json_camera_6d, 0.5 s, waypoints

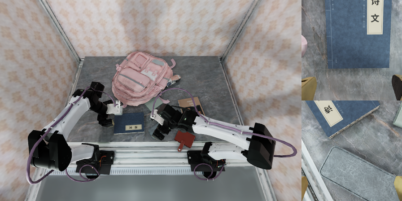R 47 139 793, -42 24 87, 48 -76 44, 97. L -213 91 812, 34 45 83, 7 87 -49, 84. Camera 849, 0 -49 -87
{"right": {"position": [0.047, 0.139, 0.793], "rotation": [-0.771, -0.602, -0.208, 0.475, -0.761, 0.442], "gripper": 0.097}, "left": {"position": [-0.213, 0.091, 0.812], "rotation": [0.940, -0.222, -0.261, 0.068, 0.867, -0.493], "gripper": 0.084}}

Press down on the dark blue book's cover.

{"right": {"position": [0.005, 0.127, 0.788], "rotation": [-0.737, -0.619, -0.271, 0.451, -0.750, 0.484], "gripper": 0.097}, "left": {"position": [-0.213, 0.092, 0.811], "rotation": [0.938, -0.222, -0.265, 0.068, 0.869, -0.489], "gripper": 0.084}}
